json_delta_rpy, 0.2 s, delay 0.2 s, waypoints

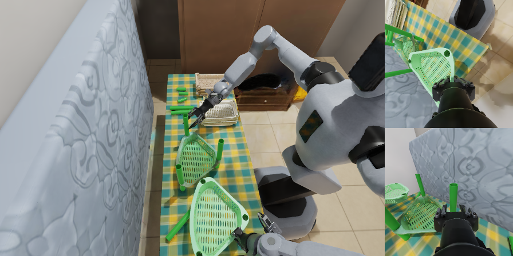R 568 -305 181, 77 47 -43, 50 -86 -4, 52. L 435 291 169, 19 -30 -93, -52 78 -36, 14. Camera 617 415 1119, -7 -60 -80, -99 12 0

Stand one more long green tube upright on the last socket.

{"right": {"position": {"x": -49.0, "y": -30.5, "z": 19.2}, "rotation": {"roll": 0.0, "pitch": 0.2, "yaw": 0.0}}, "left": {"position": {"x": 4.9, "y": -31.6, "z": 52.7}, "rotation": {"roll": -0.5, "pitch": -0.1, "yaw": 0.4}, "grip": 0.00}}
